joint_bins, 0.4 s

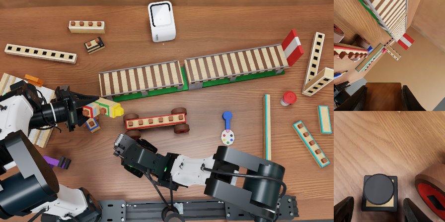R joints 69 111 44 17 8 8, 180 145 18, 38 58 -72, 85 -53 1, 45. L joints 27 98 58 -64 68 -24, 293 218 166, 33 -87 -35, 67 -5 74, 31. Camera 22 33 910, 31 -2 -95, -3 -100 1

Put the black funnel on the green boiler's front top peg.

128 130 129 129 128 128 108 128 128 128 128 128 128 0
